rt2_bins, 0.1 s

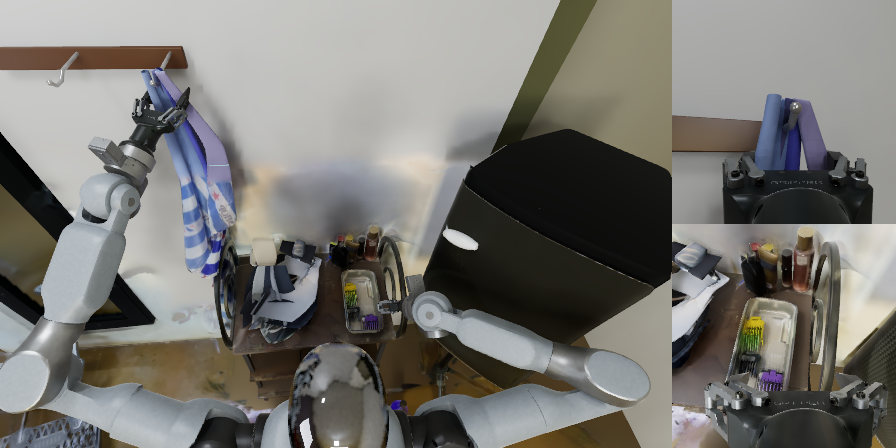R 410 -212 228, 53 10 -84, 18 -98 -1, 102. L 659 364 822, 90 -29 34, -31 -95 -1, 74. Camera -112 21 1235, 65 -4 -76, -3 -100 3

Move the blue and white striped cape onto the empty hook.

0 128 128 128 128 128 128 0 128 128 128 128 128 128 170
